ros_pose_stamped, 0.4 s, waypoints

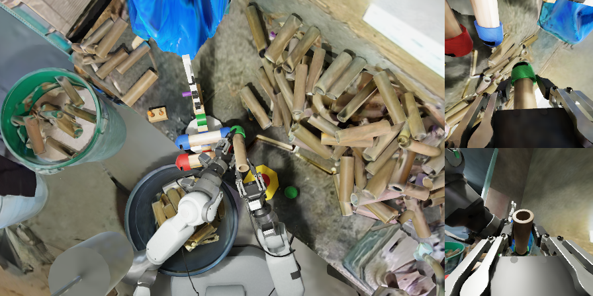R 548 -65 373, 85 34 40, 27 -94 22, 37. L 639 -56 292, 74 -47 -47, 64 29 71, 51. Camera 518 -3 1321, 8 0 -100, -2 -100 0
right_pose: {position: {x: 0.5478, y: -0.0653, z: 0.3729}, orientation: {x: -0.520, y: -0.166, z: -0.836, w: 0.059}}
right_gripper: {position: 0.0374}
left_pose: {position: {x: 0.6387, y: -0.0559, z: 0.2919}, orientation: {x: 0.587, y: 0.626, z: 0.095, w: 0.504}}
left_gripper: {position: 0.0507}

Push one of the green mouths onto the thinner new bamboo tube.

right_pose: {position: {x: 0.5482, y: -0.0662, z: 0.3723}, orientation: {x: -0.523, y: -0.165, z: -0.834, w: 0.057}}
right_gripper: {position: 0.0000}
left_pose: {position: {x: 0.6229, y: -0.0596, z: 0.3054}, orientation: {x: 0.590, y: 0.623, z: 0.094, w: 0.505}}
left_gripper: {position: 0.0093}
